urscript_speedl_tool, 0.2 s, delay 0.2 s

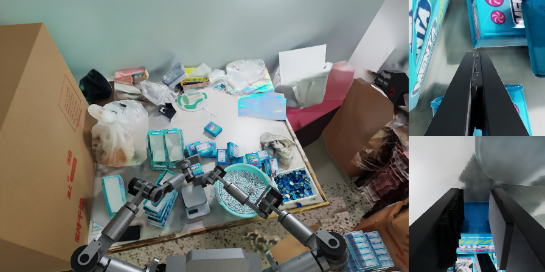R -14 1374 642, -19 86 46, -92 0 -39, 22. L -71 1361 759, 5 81 58, 94 -24 25, 0. Camera 1398, 1 82 57, 100 -1 0

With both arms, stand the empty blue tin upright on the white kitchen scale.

speedl(in_tool([0.003, 0.008, 0.003, 0.00, 0.00, 0.00]), a=5) # right
rq_move(186) # right
speedl(in_tool([0.001, -0.002, -0.006, 0.00, 0.00, 0.00]), a=5) # left
rq_move(255) # left
